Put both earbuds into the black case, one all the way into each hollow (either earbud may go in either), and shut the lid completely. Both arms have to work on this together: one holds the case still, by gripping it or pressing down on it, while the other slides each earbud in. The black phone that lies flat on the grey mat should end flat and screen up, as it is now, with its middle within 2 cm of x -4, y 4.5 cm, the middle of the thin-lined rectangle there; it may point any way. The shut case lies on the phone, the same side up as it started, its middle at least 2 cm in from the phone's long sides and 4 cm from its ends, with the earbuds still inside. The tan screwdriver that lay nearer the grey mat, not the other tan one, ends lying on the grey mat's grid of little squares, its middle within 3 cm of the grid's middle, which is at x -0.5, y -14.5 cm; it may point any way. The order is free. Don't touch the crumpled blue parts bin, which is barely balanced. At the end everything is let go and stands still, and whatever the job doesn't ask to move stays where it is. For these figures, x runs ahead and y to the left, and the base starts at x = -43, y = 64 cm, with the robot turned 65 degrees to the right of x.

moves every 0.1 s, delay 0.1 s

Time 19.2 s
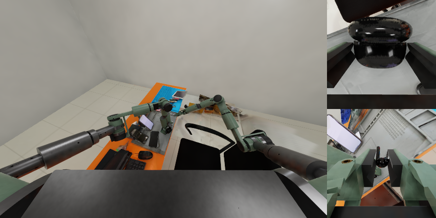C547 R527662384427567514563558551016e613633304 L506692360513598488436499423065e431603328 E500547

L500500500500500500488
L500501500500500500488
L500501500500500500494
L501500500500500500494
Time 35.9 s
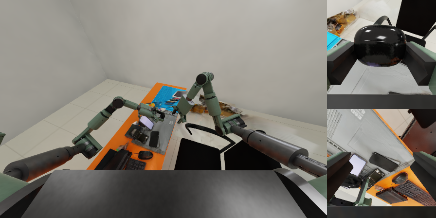C547 R521645356471596499546513412073e582619321 L495648367579561505509497400060e380627313 E500547

R494541470514465485500 L445492516500503532500e509453550
R469535481511471488500 L445489517500503529500
R452529492509479491500 L449490515500503526500
R445525496508481492500e457492494 L458492513499502521500
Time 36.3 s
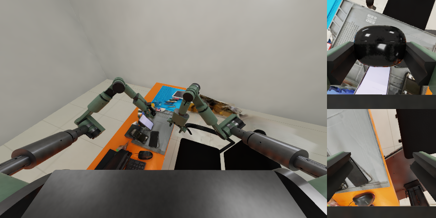C547 R516661346490599507582512445073e581623318 L474645372546589502504500400060e382610331 E500547

R445524496508481492500e455490492 L465493511499501517500
R445524496508482492500 L474495508500501513500
R446523496508482493500 L481496506500501509500e509490507
R452521496507484494500 L490499503500500505500e506498502
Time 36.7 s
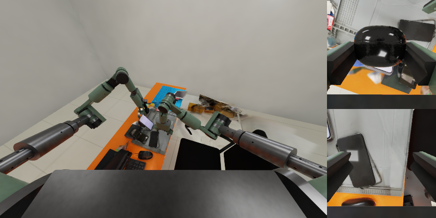C547 R493672345499599517595506471073e563618315 L461642376524597500502499400060e385598339 E500547

R458520497506486494500 L498500501
R471522498504491496500
R483523498502495498500 L498501501
R493520499 L498501501
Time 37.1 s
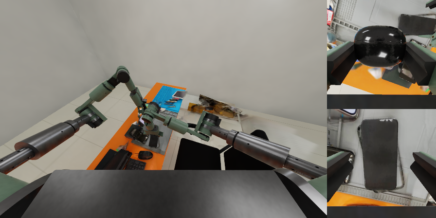C547 R477681344502597524599501488073e550614311 L460642376522598500502499400060e386598340 E500547

R498515500 L498501501
R500508500e499506493
R500502500e499504494
hold
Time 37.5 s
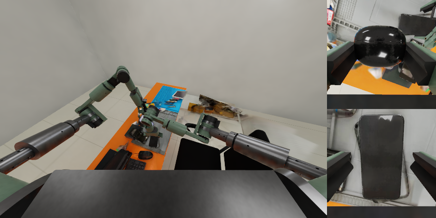C547 R477686345503597525599500489073e549615309 L460642377522598500502499400060e386598340 E500547

hold
hold
R501510501
R501520502
R501519501
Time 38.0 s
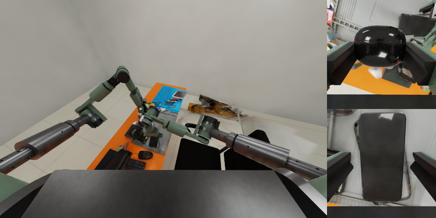C547 R477688345503597525599500489073e549616308 L460642377521598500502499400060e386598340 E500547

R501514500
R500507500
R500502500
hold
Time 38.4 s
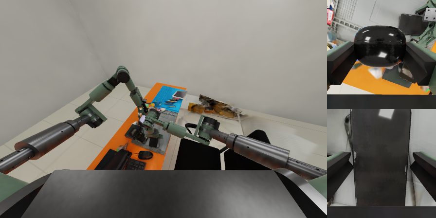C547 R477693345503597525599500489073e550617307 L460642377521598500502499400060e386598340 E500547

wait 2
R500500500500500500494
R500500500500500500494
R500500500500500500494
R500500500500500500488
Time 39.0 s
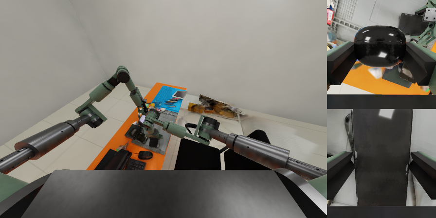C547 R477693345503597525599500489070e550617307 L460642377521598500502499400060e386598340 E500547

R500500500500500500494
R500501500500500500494
R500500500500500500494
R500500500500500500504
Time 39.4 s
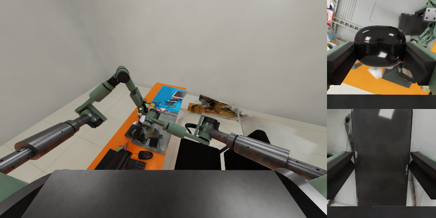C547 R477693345503597525599500489069e550617308 L460642377521598500502499400060e386598340 E500547

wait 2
R501490502
R504481505
R510486517
R518496530
R521500534
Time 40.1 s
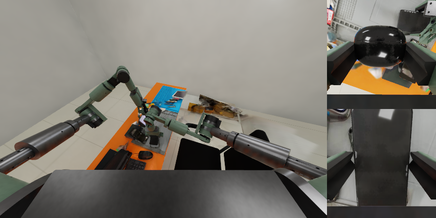C547 R480688349503597524599500490069e552616311 L460642377521598500502499400060e386598340 E500547

R520500532
R515505523
R509510515e505505498
R504512507e501506494
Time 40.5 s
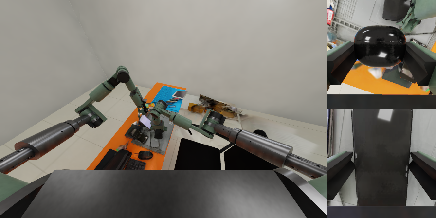C547 R488690361503597525599500489069e558615316 L460642377521598500502499400060e386598340 E500547

R501512501
R500507500
R500502500
hold
